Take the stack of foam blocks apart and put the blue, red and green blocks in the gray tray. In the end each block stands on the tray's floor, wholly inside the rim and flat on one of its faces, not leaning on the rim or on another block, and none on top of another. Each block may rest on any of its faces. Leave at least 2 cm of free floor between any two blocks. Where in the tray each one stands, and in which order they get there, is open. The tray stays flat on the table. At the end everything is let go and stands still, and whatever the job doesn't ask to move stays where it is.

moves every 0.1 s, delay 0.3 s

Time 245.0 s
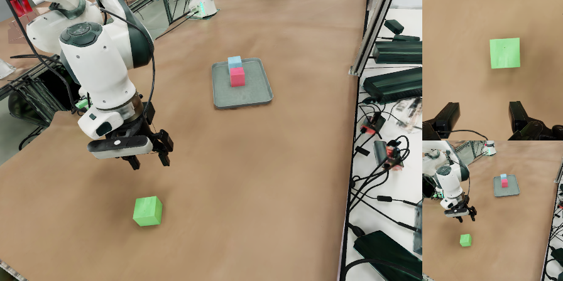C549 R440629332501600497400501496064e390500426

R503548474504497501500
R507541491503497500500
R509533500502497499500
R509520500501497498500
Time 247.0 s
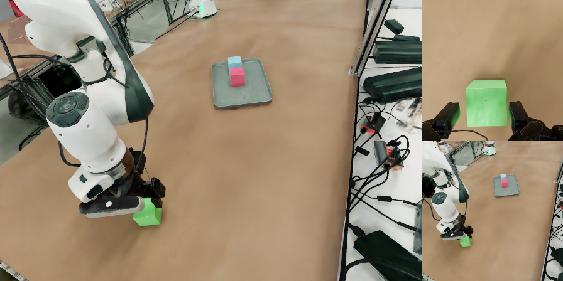C549 R435647317500600501400500493064e398512410

R499499502
R499499502
R499499502
R499499502
R499499502
R499499502
R499499502
R499499502
R499500502
R498501502
R498507501
R497513500
R497520498
R498526496
R500526495
R503524493
R505516492497499499500
R505509492497499498500
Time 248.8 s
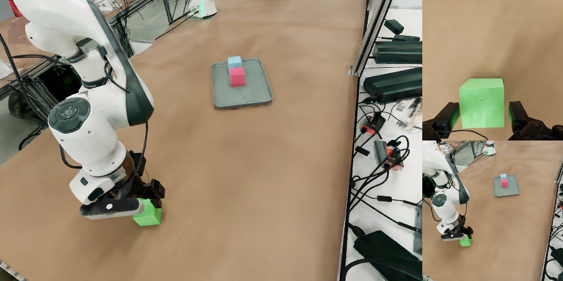C549 R433651319499600503400499494064e399514409

R505505491497499498460
R505504491497499498460
R504504491497499499460
R504504492497499499460
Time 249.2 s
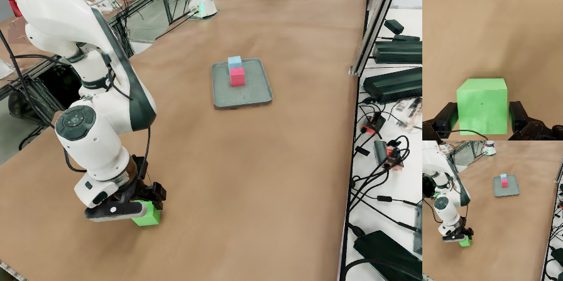C549 R433654319499600503400499493059e400515408

R504504492497499499460
R504505493497499499460
R502505495498500499460
R501504497
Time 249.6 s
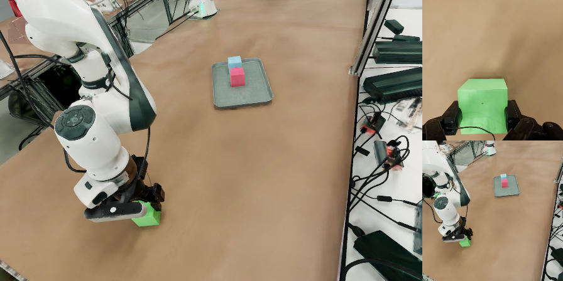C549 R434654318499600502400499493052e400515408

R500503499
R500502499
R500502500
R498495505
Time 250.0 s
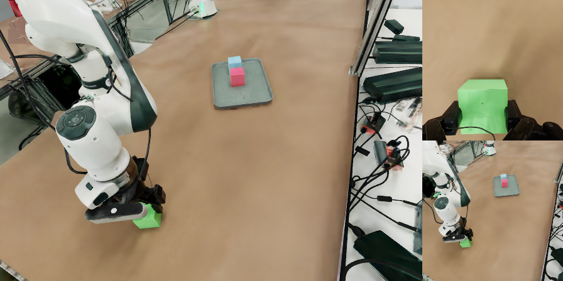C549 R434655317500600500400500493052e400515408

R495488510
R496471512
R497454513
R506439530
R513429547
R526440566502501503490
R536455578503502503490
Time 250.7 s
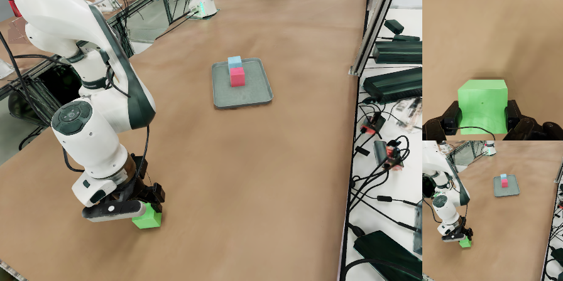C549 R436649317502600498400502492052e398512411

R538473588503502503490
R535485592503503503490
R531491592502503504490
R530492590501503503490
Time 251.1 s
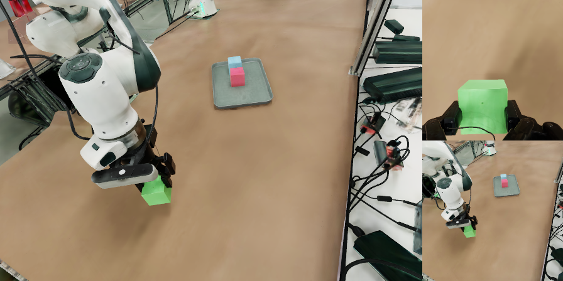C549 R450635332503600498400503491052e396504422

R531491587500503502490
R532490585499503501490
R532490584499503501490
R532490582499504501490
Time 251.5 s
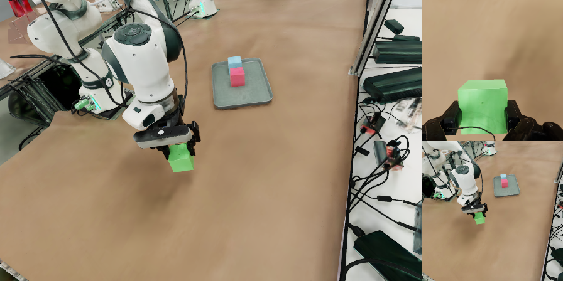C549 R466635361501600501400501492052e396500432

R531490581499504502490
R532491580498504502490
R532491578498503502490
R532492578498503502490
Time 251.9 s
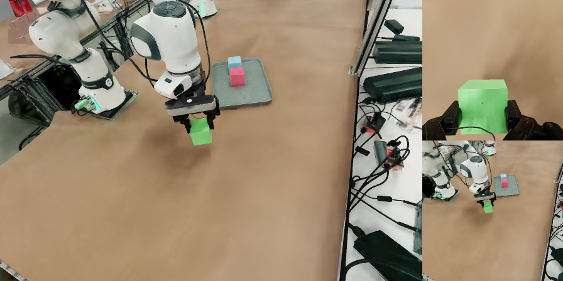C549 R478635383501600502400502492052e397498438

R533492576498503501490
R536492573498503501490
R541493571498503502490
R545495569498503502490
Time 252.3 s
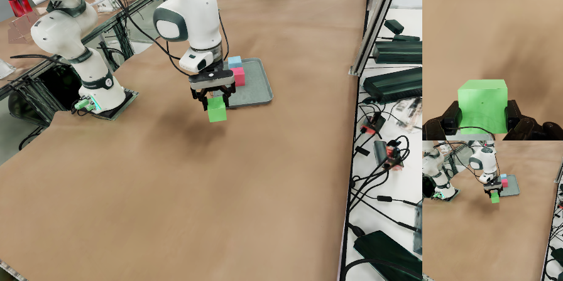C549 R493634412502600502400502493052e400498445

R547504566498504503490
R546511564497504504490
R535526550497503505490
R526537537497503505490
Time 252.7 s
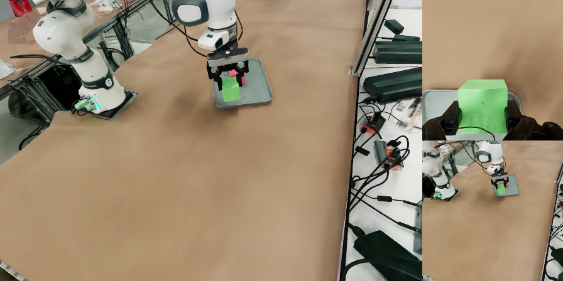C549 R506633432504600503400505493052e405500449

R512542517497503505490
R505542503497503504490
R497532496497503503490
R491522494497502502490
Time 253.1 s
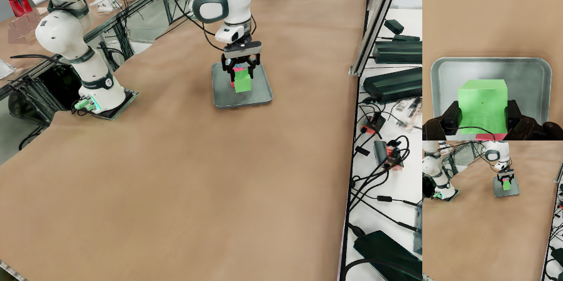C549 R515643448502600503400502494052e414506452

R492509494496502501490
R493500494496502501490
R493498494496502501490
R493498494497502501490
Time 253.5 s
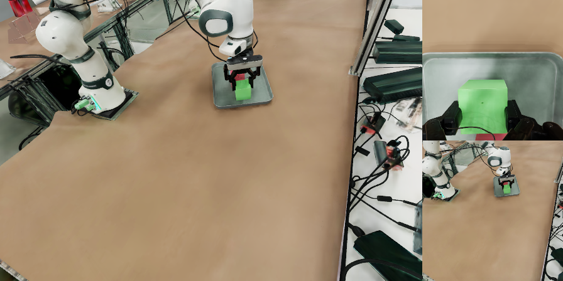C549 R515652449501600503400501495052e420511452

R493498494497502501490
R493498494497502501490
R493498495497501501490
R493498496
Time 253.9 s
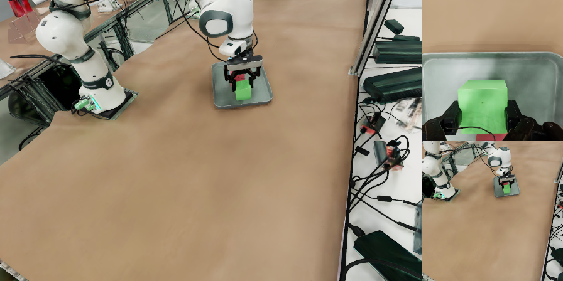C549 R515652449501600503400501495052e420511452

R493498497
R494498499
R496498500
R497498501
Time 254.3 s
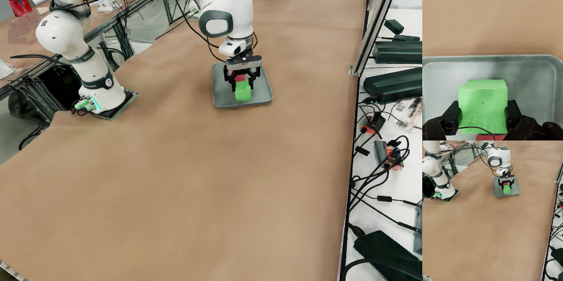C549 R515653447500600500400500496052e420511453

R499499501
R500499502
R501499501
R502499501
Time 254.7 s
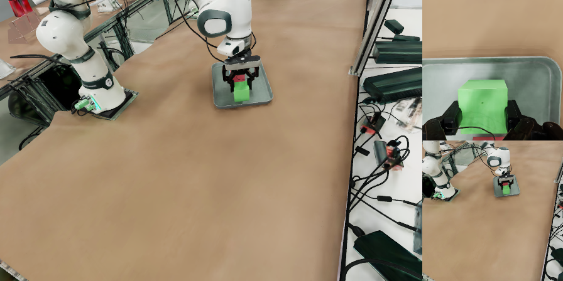C549 R513652447500600500400500496052e420511453

R502499501
R502499501
R502499501
R502499501
R502499501
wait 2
R503502500
R505504500
R501505500500500500514
R497505500500500500512
R495500500500500500512
R494495500500500500508
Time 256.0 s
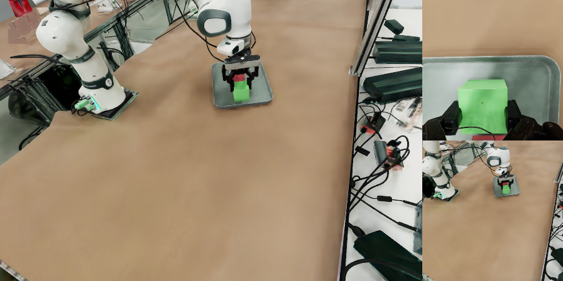C549 R513652447500600500400500496052e419510453

R493487500
R491480500
R491468501
R490460501
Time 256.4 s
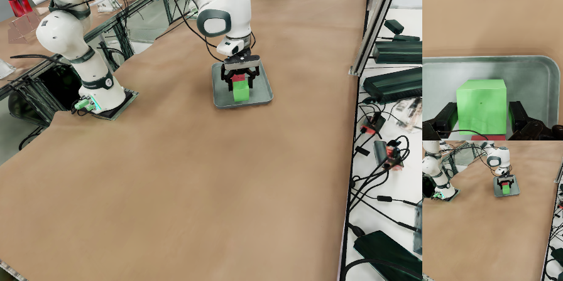C549 R513651447500600500400500496064e418509453

R490447510
R489438519
R488439535
R488444547
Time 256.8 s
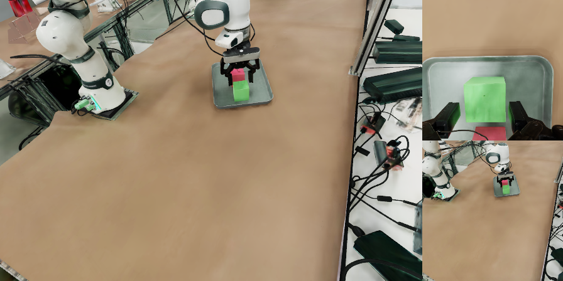C549 R513642448502600500400502496064e413505454

R491457552
R494468550
R497479542
R499485534
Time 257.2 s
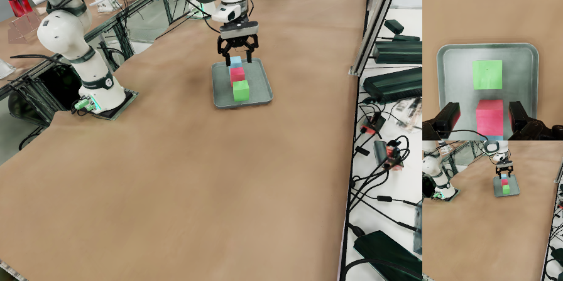C549 R512623462502600500400502495064e405500457

R502491524
R504494517
R504496509
R503499503
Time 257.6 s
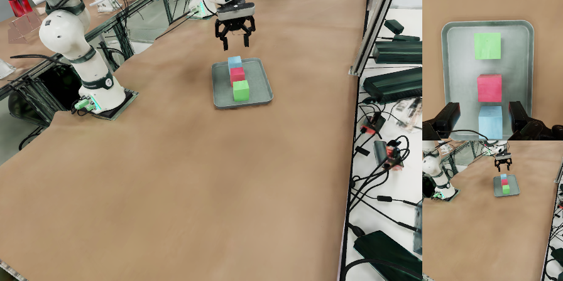C549 R512618472502600500400502495064e402498459

R502501501
R501502500
R501503500
R501503500
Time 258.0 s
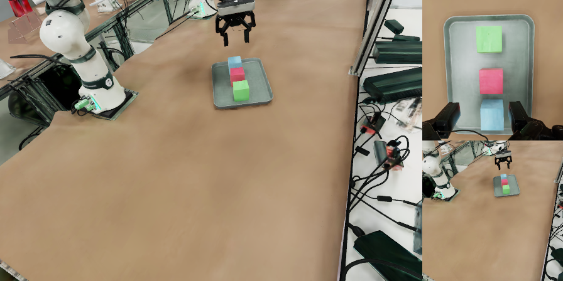C549 R512616475502600500400502495064e402498460

R502503500
R503502500
R502502500
hold
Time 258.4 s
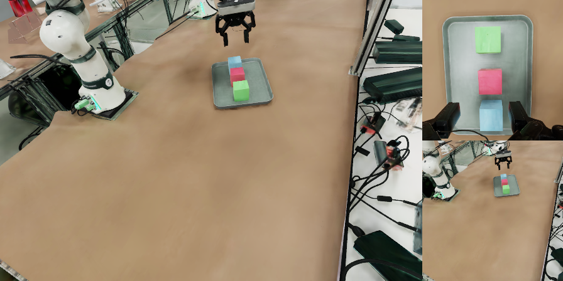C549 R512617474501600500400501496064e402498460

hold
hold
hold
hold
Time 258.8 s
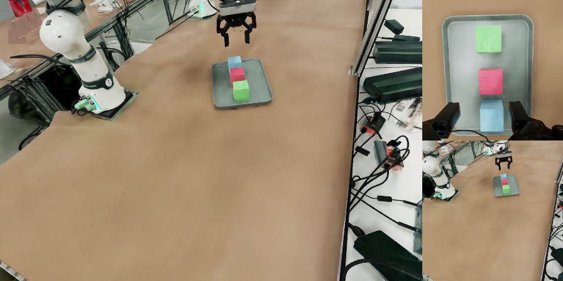C549 R513617475500600500400500496064e404499460

hold
hold
hold
hold
